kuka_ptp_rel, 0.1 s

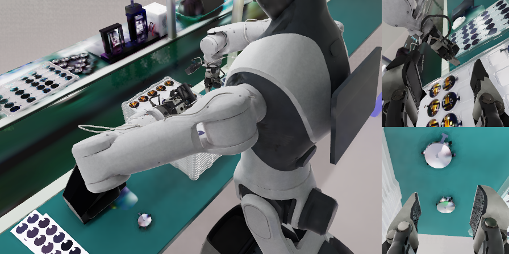R joints -8 -41 -1 -94 -4 39 75, 409 -236 113, -1 0 -100, 14 -99 0, 59. L joints 14 -36 16 -105 74 0 43, 313 3 278, 0 -100 1, -77 0 -64, 54. Camera -237 624 937, 47 -52 -71, -74 -67 0

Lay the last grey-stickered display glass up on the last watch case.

END
